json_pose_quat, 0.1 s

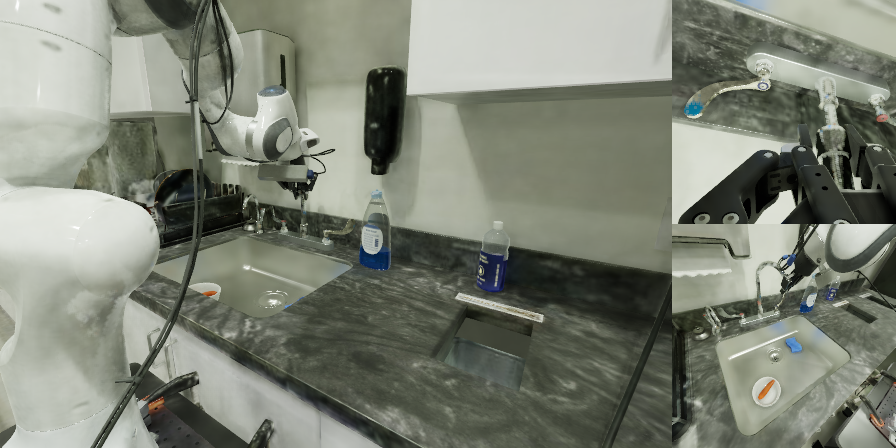R 687 219 201, 52 19 -83, -33 94 1, 29. Camera -100 -441 395, 80 54 -27, 56 -83 0
{"arm": {"position": [0.687, 0.219, 0.201], "rotation": [0.285, -0.161, 0.943, 0.054], "gripper": 0.029}}

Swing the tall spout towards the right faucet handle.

{"arm": {"position": [0.692, 0.214, 0.205], "rotation": [0.295, -0.159, 0.941, 0.052]}}
